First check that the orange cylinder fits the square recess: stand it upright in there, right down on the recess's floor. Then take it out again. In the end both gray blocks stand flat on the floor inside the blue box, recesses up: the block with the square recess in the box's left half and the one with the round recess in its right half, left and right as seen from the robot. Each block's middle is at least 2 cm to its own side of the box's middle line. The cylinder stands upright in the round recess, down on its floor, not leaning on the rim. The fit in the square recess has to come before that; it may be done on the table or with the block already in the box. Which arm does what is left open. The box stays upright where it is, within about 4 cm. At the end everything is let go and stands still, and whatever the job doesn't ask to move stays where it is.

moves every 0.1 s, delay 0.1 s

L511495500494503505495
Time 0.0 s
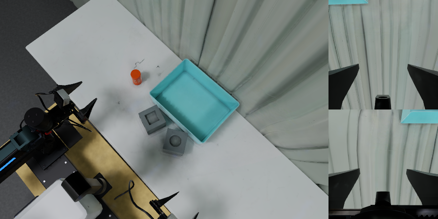C573 R518711233573509568432501573086 L432707329574503567433500574084

L522490500489505510495
L530487501487506512492
L532492504487506513494
L534502505487505514492
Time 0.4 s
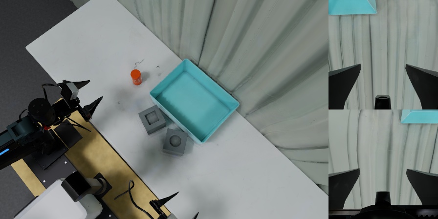C573 R518711233573509568432501573086 L441703330577523559439502579076

L536508504488505514494
L525508502492504510500
L523512502493503509495
L529517501492503510495
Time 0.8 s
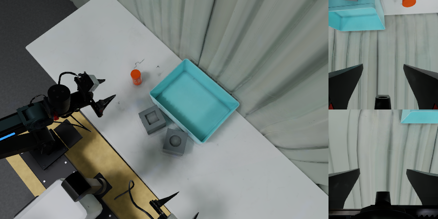C573 R518711233573509568432501573086 L452706331575542551443503582069

L528517501492503510500
L525519501493503510495
L526523500493503511495
L526527498493503512500
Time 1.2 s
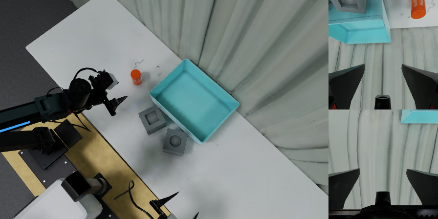C573 R518711233573509568432501573086 L463714331570558542446504584063

L524529497494503511495
L522530496495503511500
L521532495495503511500
L513520497497502507500
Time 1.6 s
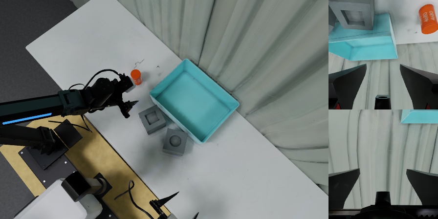C573 R518711233573509568432501573086 L472726329562571533450504586058

L511521496497501508500
L514527495496502509500
L514534493496502511500
L508525494497502508500
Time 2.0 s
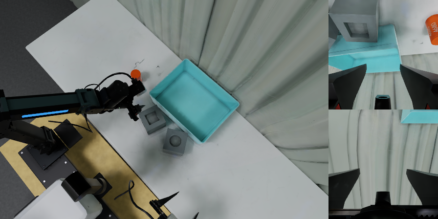C573 R518711233573509568432501573086 L476736327554579528451502587058

L508519495498501506493
L507518496498501505493
L506519495498501506500
L504516496498501505500
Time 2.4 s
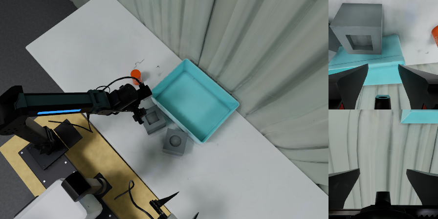C573 R518711233573509568432501573086 L478743326549584525453502588052

L504513497499501504500
L503512497499501503500
L503511497499501503500
L503510497499501503500
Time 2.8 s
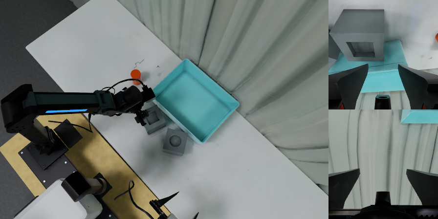C573 R518711233573509568432501573086 L480746325546586523453501588052

L503509497499501503500
L502510497499501503500
L501508497
L501505498
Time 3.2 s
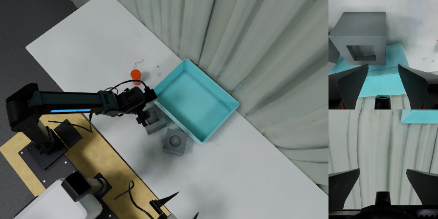C573 R518711233573509568432501573086 L480749324544587522454501589052

L501503499
L500503499
L500504498
L500504498
L500503499
L500504499
L500504499
L500503499
L500503499
L500503499
L500503499
L500503499
L500503499
L500502499
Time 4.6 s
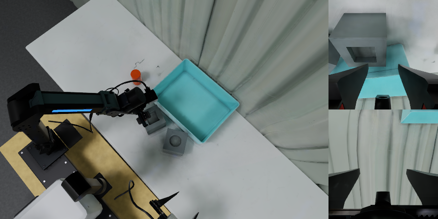C573 R518711233573509568432501573086 L480749324544587522454501589052

hold
hold
L500504499
L500507499
L500507500
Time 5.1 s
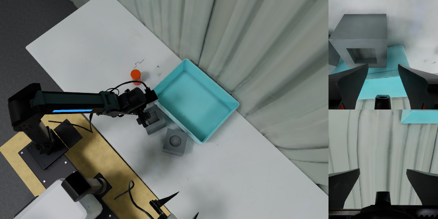C573 R518711233573509568432501573086 L480751324543588521454501589052

L501506500
L501506501
L500506500
L500507500
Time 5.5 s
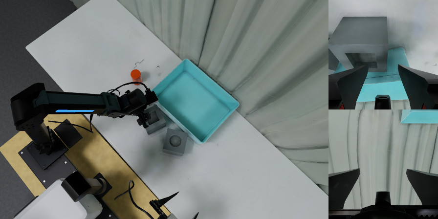C573 R518711233573509568432501573086 L480753324543588521454501589052

L501508501
L501507501
L500506501
L500507501
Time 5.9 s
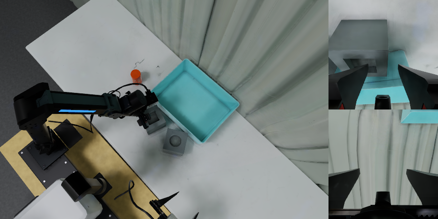C573 R518711233573509568432501573086 L480755324544587521454501589052

L500507500
L500507500
L500507501
L500507501
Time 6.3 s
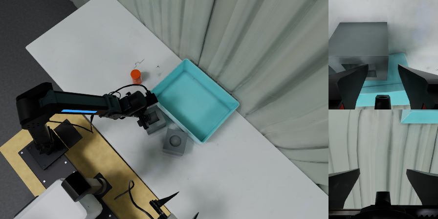C573 R518711233573509568432501573086 L480758324544587521454501589052

L500507501
L500500500
L500500500500500500500
hold
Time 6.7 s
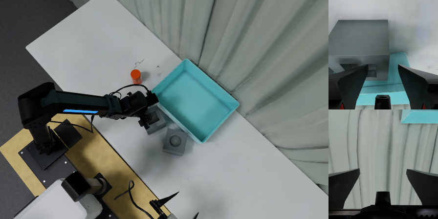C573 R518711233573509568432501573086 L482758324545587522454501589052

hold
L497501499500500501500
L495500498499500502500
L495501498499500502460
